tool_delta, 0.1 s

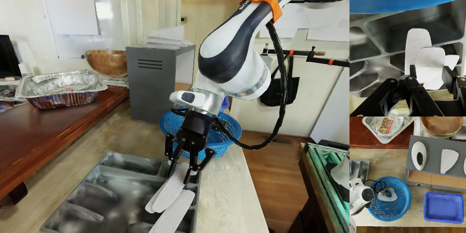R 22 320 314, -31 82 -49, 85 1 -53, 39. Camera 401, 2 44 90, 100 -4 0

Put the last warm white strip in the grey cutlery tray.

R497486504501499502490
